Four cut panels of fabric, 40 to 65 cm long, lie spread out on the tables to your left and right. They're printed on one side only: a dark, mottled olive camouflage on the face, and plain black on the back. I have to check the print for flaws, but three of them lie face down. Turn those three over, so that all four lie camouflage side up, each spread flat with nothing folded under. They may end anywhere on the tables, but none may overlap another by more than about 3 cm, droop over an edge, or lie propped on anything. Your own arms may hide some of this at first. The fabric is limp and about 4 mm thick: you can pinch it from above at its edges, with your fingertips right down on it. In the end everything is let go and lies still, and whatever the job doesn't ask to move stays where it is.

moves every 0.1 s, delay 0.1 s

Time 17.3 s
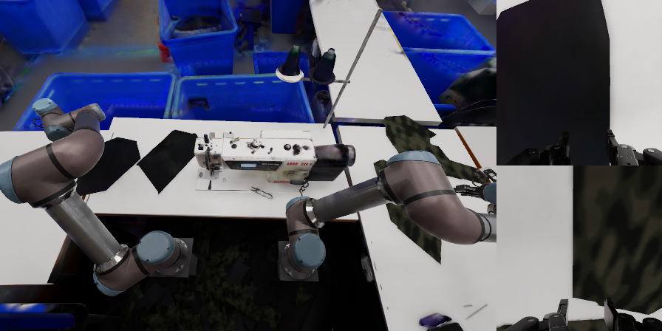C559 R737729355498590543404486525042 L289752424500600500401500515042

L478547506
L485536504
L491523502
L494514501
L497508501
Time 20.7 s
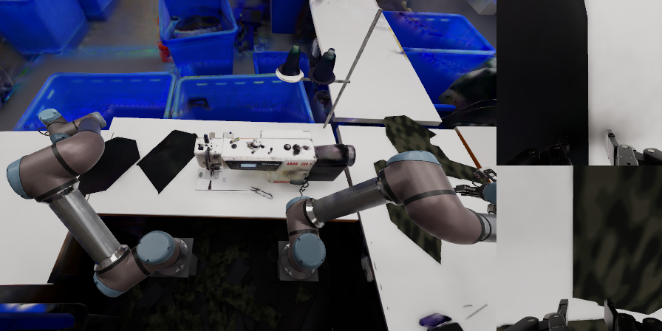C559 R737729355498590543404486525042 L281766426500600500401500516033

L501500499500500500467
L501500499500500500484
L501500499500500500492
L501500499500500500492
L500500500500500500492
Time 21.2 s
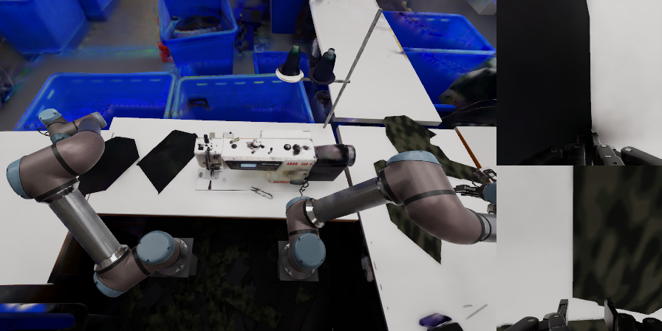C559 R737729355498590543404486525042 L282766426500600500401500516009

hold
hold
hold
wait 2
L495497499501500500491
L489495498502500500491
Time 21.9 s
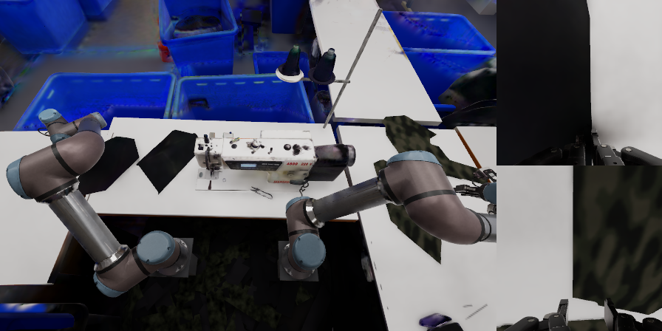C559 R737729355498590543404486525042 L282766426500600500401500516009

L473489495504498500491
L458485491506496501491
L439480487509493502491
L425477484511491504491
L414474482512489505491
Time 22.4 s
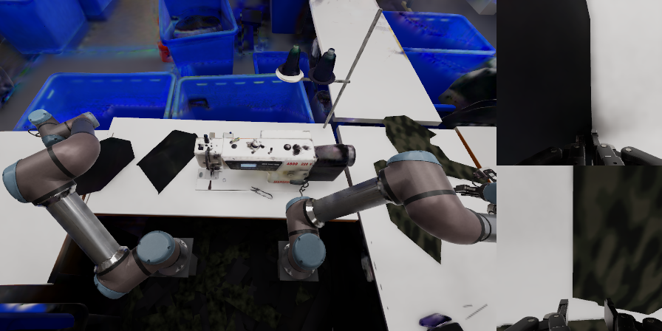C559 R737729355498590543404486525042 L270762424499600506401498512009

L408472480513487506491
L405470480513486508491
L404469479514485509491
L404467479515485510491
L404466479516486511491
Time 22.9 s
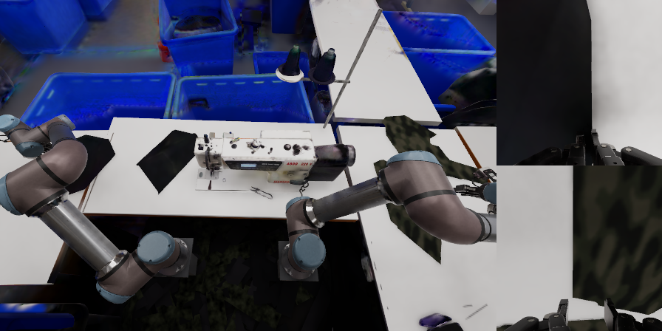C559 R737729355498590543404486525042 L242753419490598519401490497009

L408462480516488512491
L412458481516490512491
L429453484514494512491
L444449487512496511491
L470440491510502509491
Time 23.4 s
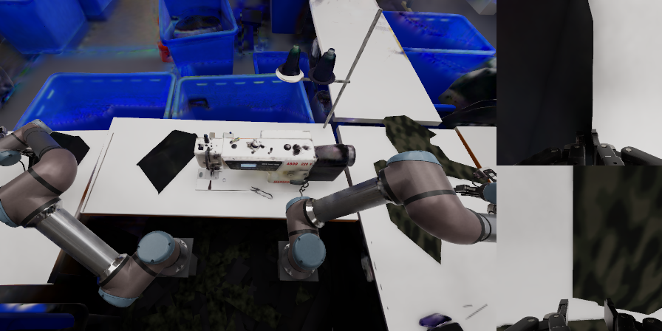C559 R737729355498590543404486525042 L217741414476592532403480484009

L490433494508506507491
L515428495506512505491
L533423496505516503491
L552432495502518502491
L565440495500519501491
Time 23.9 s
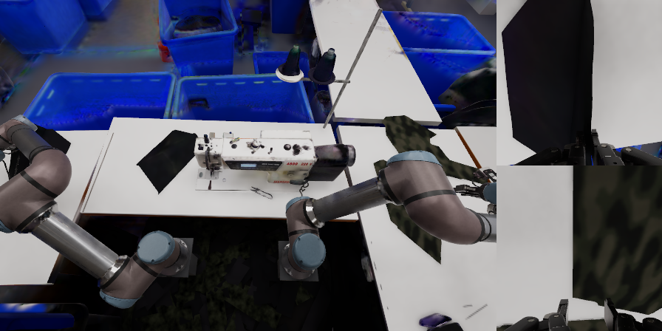C559 R737729355498590543404486525042 L218721412474588541403475492009

L575451495498519500491
L583461495497518500491
L585474495496517500491
L585484495495516499491
L576494495494514499491
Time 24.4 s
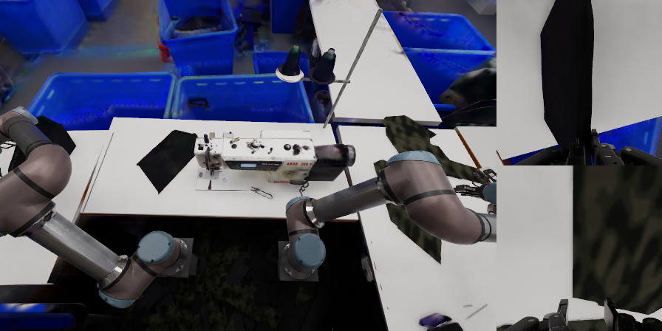C559 R737729355498590543404486525042 L241708410482589543404475511009

L567500496494513500491
L551504496495510500491
L538505497496507500491
L524504498497505500491
L514502499498503500491
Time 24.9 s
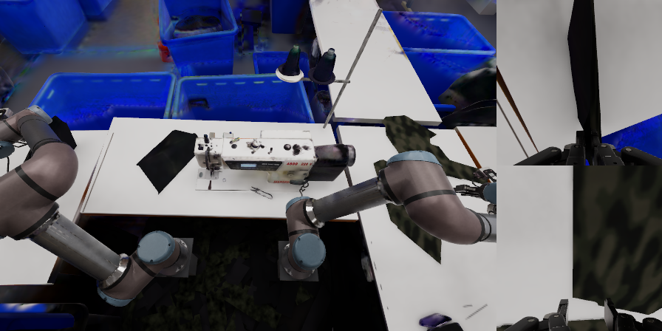C559 R737729355498590543404486525042 L258709409487591539405477523009

L507500499
L504500499
L502499499
hold
hold
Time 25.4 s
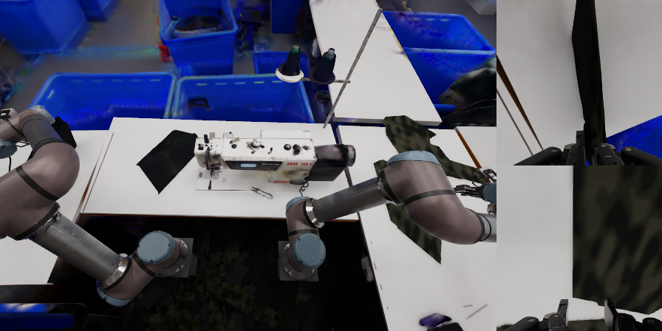C559 R737729355498590543404486525042 L260709409488592538406477525009

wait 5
L505503500500501500491
L511505500499502500491
L526513499495506501491
L539520499492509502491
L551533498487511503491
L558543497483513505491
L559554497480512506491
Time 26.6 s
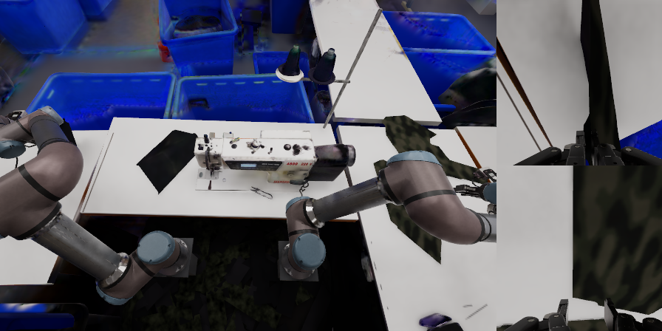C559 R737729355498590543404486525042 L270715408489594532408478534009

L558562497478510507491
L557567497481507506491
L556570497484505504491
L556571497488503503491
L556571496491502501491
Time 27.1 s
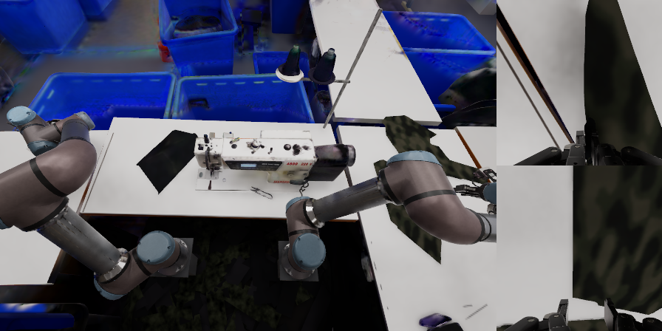C559 R737729355498590543404486525042 L288735408486598514413481546009

L554568496494501501491
L552566496496500500491
L545559497
L539553497
L529541498
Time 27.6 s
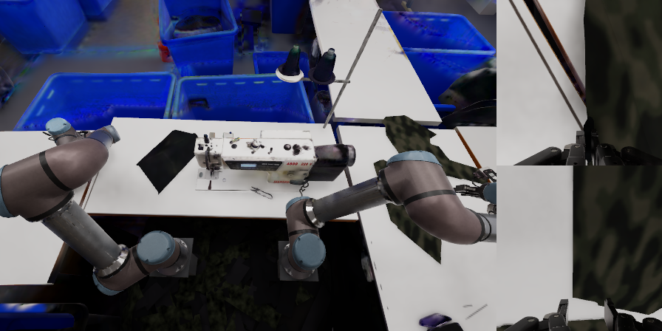C559 R737729355498590543404486525042 L303754407485598509414483547009

L522531498
L514520499
L508513499
L504508499
L502505500
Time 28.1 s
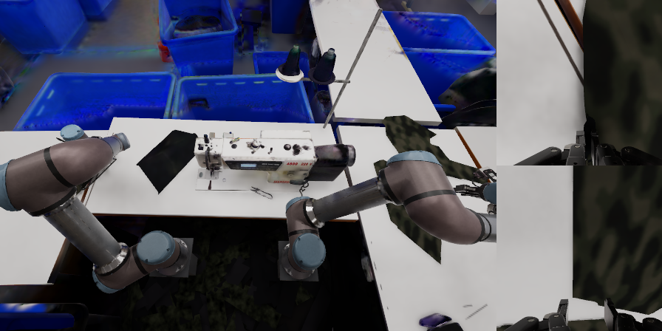C559 R737729355498590543404486525042 L308761406485598509414483547009

L501503500
L500502500
L500501500500500500533
L500500500500500500533
L500499500500500500533
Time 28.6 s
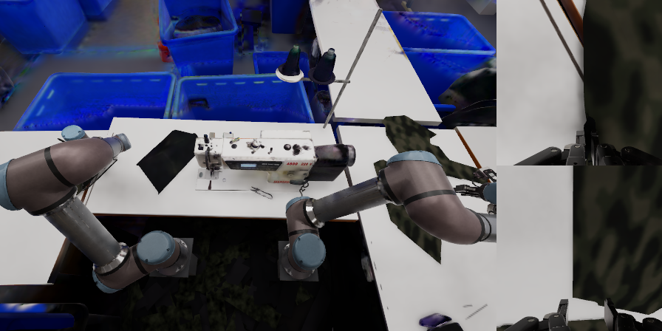C559 R737729355498590543404486525042 L308761406485599509414483547009

L500498500500500500533
L500498500500500500528
L500498500500500500511
L500498500
L500498500
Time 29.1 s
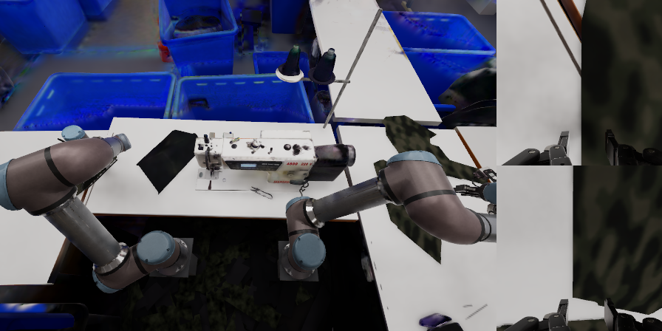C559 R737729355498590543404486525042 L308762406485599509413483547042

L500498500
L500498500
hold
hold
hold
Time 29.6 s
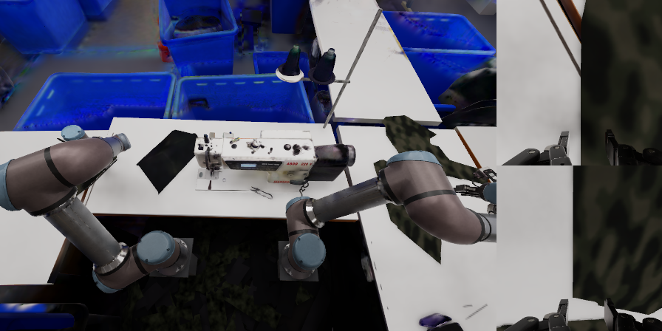C559 R737729355498590543404486525042 L308761406485598509414483547042

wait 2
L505498500
L510496501
L525490502
L539484502501501499500
L558478503502501497500
L573474504504502494500
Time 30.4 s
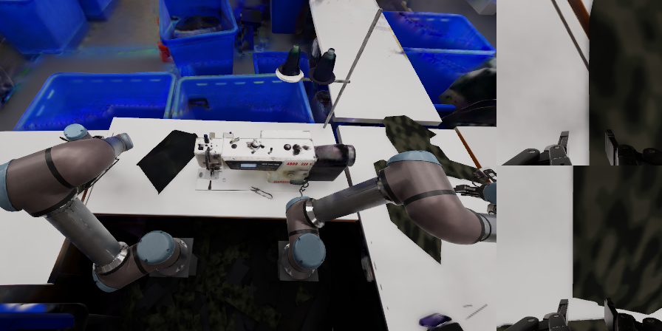C559 R737729355498590543404486525042 L315758406486599509414483547042

L586473505506502491500
L593473505507502489500
L598475505509503486500
L600477505510503485500
L602480505511504483500
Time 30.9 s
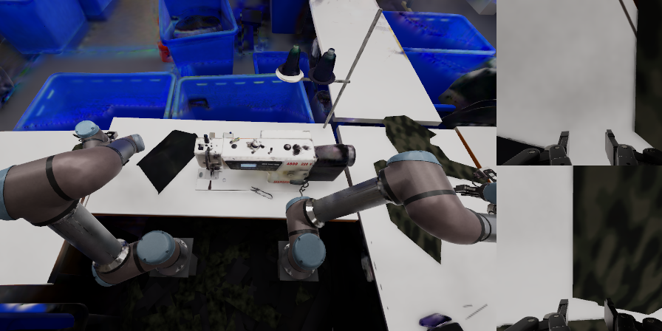C559 R737729355498590543404486525042 L342750408496599516413489548042

L603482505511504483500
L604486505511504482500
L604489505511504482500
L604495505511504483500
L604500505510504484500
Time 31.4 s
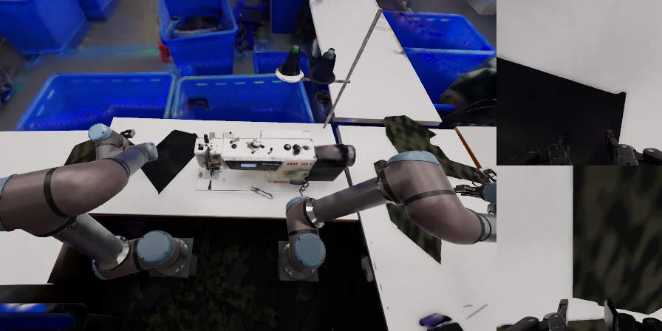C559 R737729355498590543404486525042 L373746409515595527414499551042

L602510505509503486500
L600518505508503488500
L588528504506502490500
L577537503504502493500
L558541502503501495500
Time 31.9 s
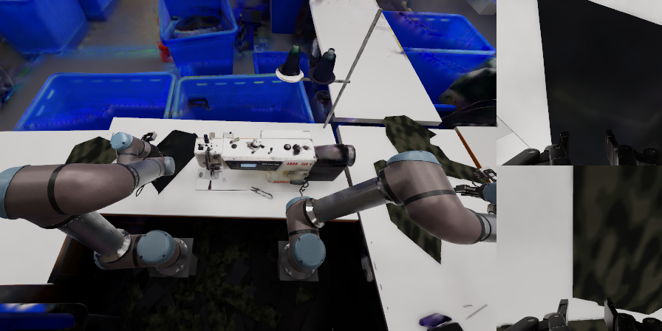C559 R737729355498590543404486525042 L402750411528590535416505554042

L544542501502501497500
L528536500
L518529500
L510519500
L505512500
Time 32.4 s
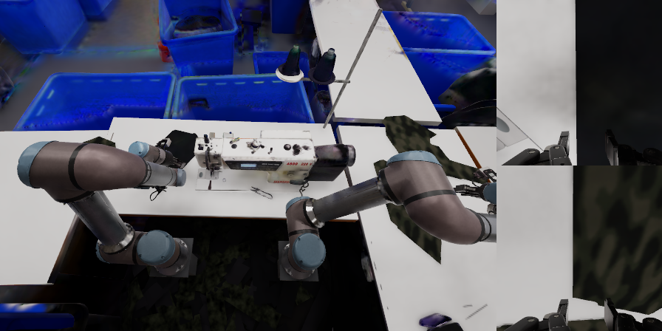C559 R737729355498590543404486525042 L413761411531588536417507555042

L503507500
L501504500
L501502500
hold
hold
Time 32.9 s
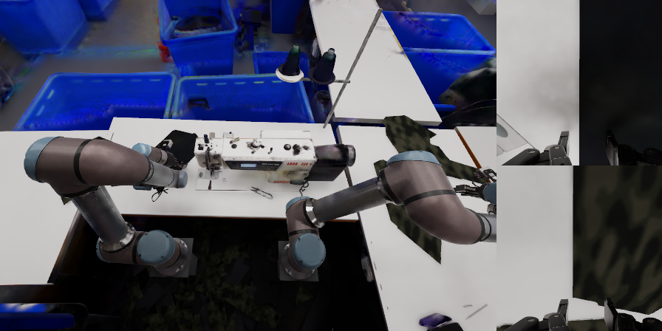C559 R737729355498590543404486525042 L414763411531588536417507555042

hold
L498502500
L497504501499499500500
L497503501499499500460
L497502501500499500460
L498501502500499500460
hold
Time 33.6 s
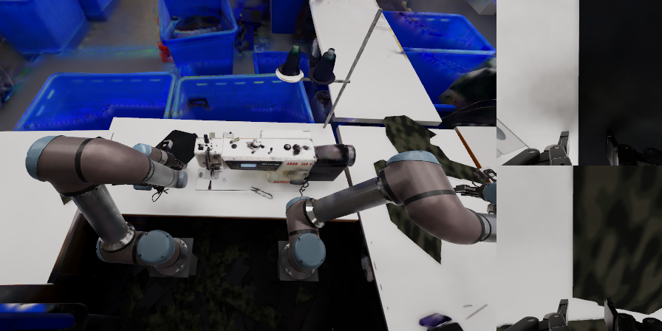C559 R737729355498590543404486525042 L413764411530588535416507554032

L499499501500500500468
L499499501500500500484
L500499501500500500492
L500499501500500500492
L500499500500500500492
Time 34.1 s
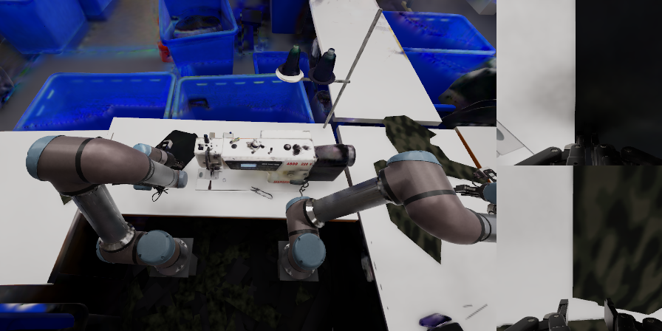C559 R737729355498590543404486525042 L413764411530588536416507554008

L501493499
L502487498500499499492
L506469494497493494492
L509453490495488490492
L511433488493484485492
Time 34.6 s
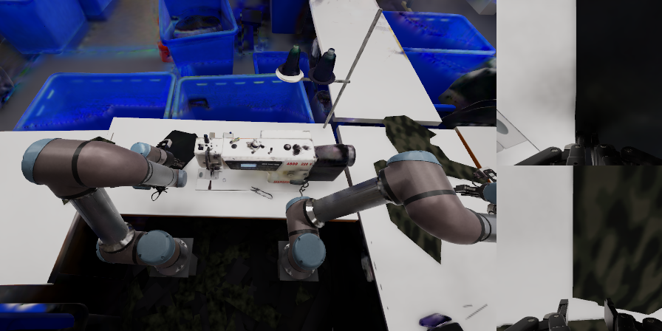C559 R737729355498590543404486525042 L414759411531588535415510551008

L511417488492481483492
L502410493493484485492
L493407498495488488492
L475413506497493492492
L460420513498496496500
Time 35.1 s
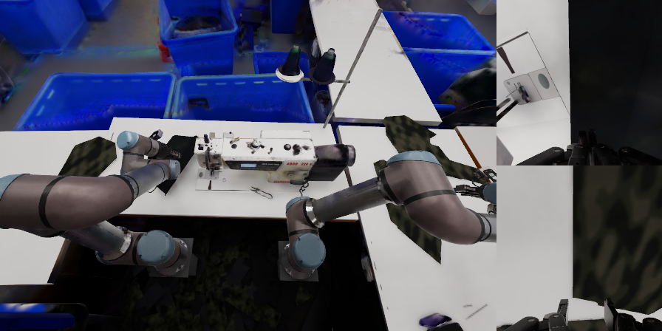C559 R737729355498590543404486525042 L414734409539585535410526536000

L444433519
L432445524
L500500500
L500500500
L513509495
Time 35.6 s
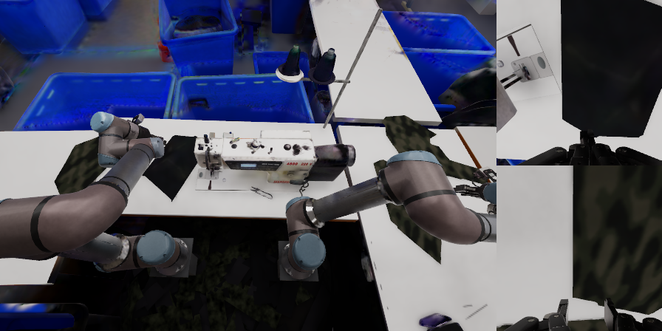C559 R737729355498590543404486525042 L403720413539585535410527535000

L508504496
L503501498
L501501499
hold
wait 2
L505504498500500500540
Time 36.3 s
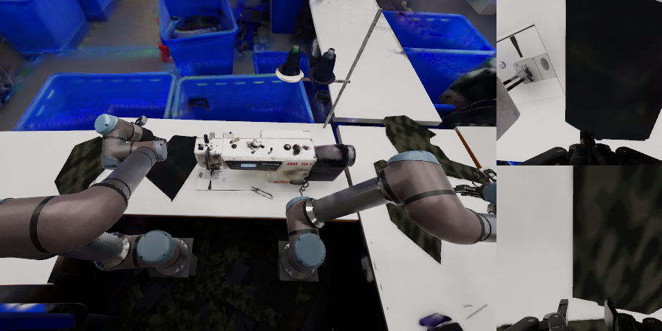C559 R737729355498590543404486525042 L405721413539585535410527534000

L509506497500500500540
L517518493500501501540
L523528491500501502540
L530546488500502505532
L534561486500503508516
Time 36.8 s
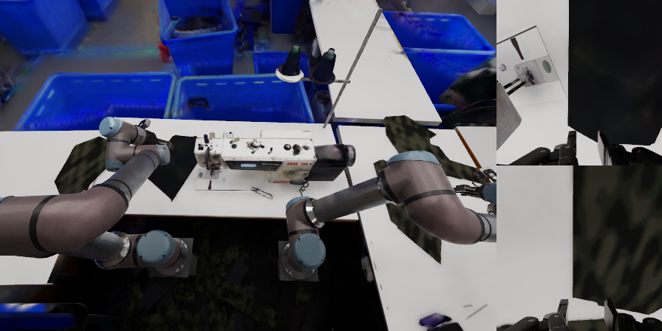C559 R737729355498590543404486525042 L409726411539585535410526535040

L536572485499504510500
L536579485499505511500
L533577486499504510500
L530573487499504509500
L524563489500502507500
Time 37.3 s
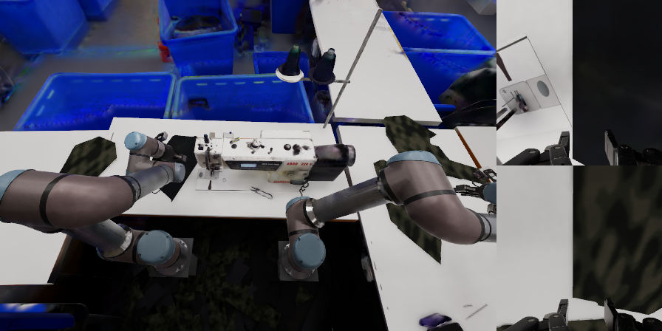C559 R737729355498590543404486525042 L420748407531589532409517539041

L519554491500502504500
L514540493
L510530495
L506519497
L503511499
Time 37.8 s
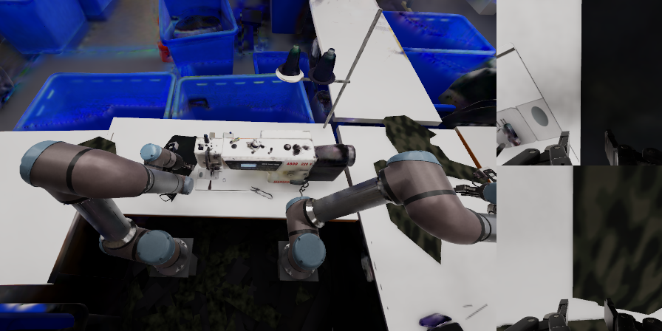C559 R737729355498590543404486525042 L425761404528590532410514540041

L501506500
L501503500
hold
hold
hold
